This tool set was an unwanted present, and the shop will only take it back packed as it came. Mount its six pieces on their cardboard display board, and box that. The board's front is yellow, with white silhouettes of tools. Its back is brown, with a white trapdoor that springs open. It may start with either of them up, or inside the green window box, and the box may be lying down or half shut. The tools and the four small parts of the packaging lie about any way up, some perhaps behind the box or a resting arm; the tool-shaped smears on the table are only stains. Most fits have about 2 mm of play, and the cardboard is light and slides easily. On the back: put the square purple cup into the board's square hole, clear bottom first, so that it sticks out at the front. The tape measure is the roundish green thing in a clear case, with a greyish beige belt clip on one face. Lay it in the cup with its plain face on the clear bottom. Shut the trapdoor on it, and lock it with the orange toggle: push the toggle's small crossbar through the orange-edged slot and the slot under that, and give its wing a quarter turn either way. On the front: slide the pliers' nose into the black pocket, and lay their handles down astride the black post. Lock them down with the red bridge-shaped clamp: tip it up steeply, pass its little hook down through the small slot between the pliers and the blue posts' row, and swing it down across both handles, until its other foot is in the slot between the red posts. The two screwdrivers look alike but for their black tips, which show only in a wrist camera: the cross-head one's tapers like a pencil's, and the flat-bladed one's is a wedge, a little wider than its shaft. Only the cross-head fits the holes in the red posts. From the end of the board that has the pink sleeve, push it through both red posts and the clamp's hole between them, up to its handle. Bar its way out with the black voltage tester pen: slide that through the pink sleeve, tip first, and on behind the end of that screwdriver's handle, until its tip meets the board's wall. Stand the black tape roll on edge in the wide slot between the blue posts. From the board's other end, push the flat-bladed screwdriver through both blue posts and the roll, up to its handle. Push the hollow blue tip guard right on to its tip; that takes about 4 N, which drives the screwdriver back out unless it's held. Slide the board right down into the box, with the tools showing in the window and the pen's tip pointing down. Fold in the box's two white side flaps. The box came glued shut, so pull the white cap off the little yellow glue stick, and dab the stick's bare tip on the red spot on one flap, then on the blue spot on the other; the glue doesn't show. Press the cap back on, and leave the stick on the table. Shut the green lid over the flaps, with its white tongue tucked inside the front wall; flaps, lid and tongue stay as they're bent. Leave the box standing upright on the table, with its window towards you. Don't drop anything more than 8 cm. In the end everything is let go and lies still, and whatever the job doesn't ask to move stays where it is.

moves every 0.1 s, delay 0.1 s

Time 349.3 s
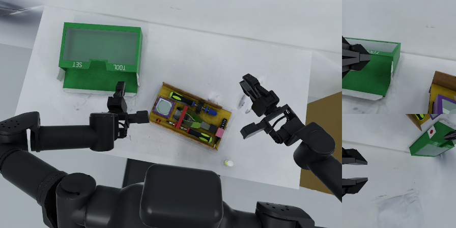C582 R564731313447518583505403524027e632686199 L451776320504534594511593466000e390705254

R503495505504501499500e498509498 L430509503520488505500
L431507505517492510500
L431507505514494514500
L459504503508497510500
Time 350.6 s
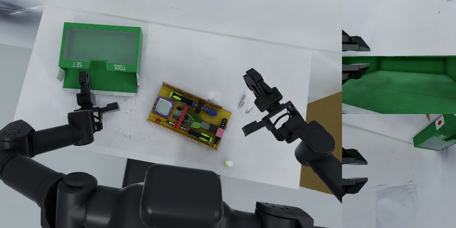C582 R566728316447510584504401514027e632689199 L414780333486501599500600499027e390708250

L497498526
L499498516
L500498506
hold
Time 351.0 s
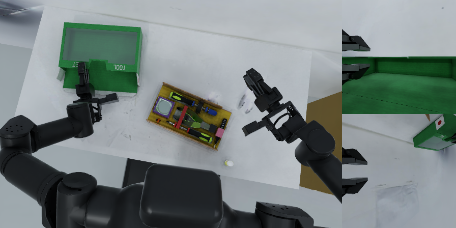C582 R566728316447510584504401514027e632689199 L414779340486500599500600500027e391708252

hold
hold
L500500501500500500474
L500500500500500500474
L500500500500500500485
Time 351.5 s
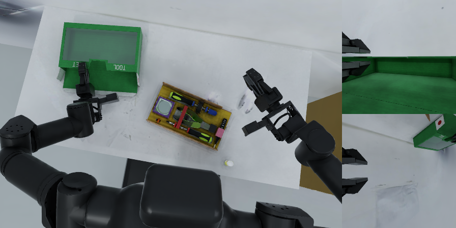C582 R566728316447510584504401514027e632689199 L414779340486500599500600500010e391708252

hold
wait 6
L500492500499500500498
L500484499497500500498
L500475500494500500498
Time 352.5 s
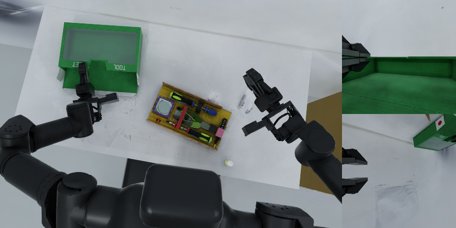C582 R566728316447510584504401514027e632689199 L413777339486503599500600497003e389705251

L502469501492500500499
L502463502488501501498
L503460501485503501498
L503458502484507502498
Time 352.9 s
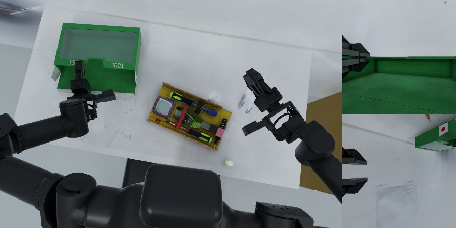C582 R566728316447510584504401514027e632689199 L413768339486520597498598480003e383694249

L503462502482510502498
L501466501481513503498
L501467501481517504498
L500469502482522507498
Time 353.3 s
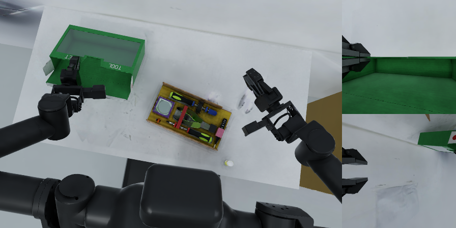C582 R566728316447510584504401514027e632689199 L415756338501549587488587452003e376676240

L498471503483525509498
L495476504484524511498
L494477506485524512498
L497481507486525514498
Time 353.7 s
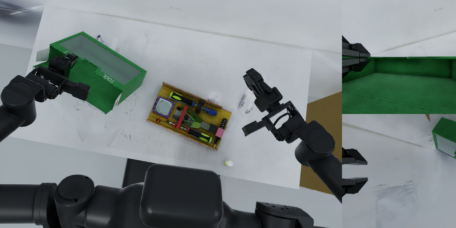C582 R566728316447510584504401514027e632689199 L416748337521573564457566439003e374666233

L499484508487525515498
L504489509488525516498
L506491511490525517498
L511494513492525517498
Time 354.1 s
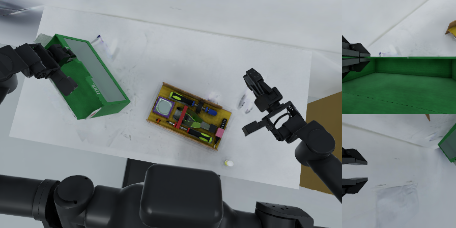C582 R566728316447510584504401514027e632689199 L416745337520591537422538450003e377672243

L514497514493525517498
L519500513496525516498
L523502514498526514498e525505540
L528502512499526510498e525500536
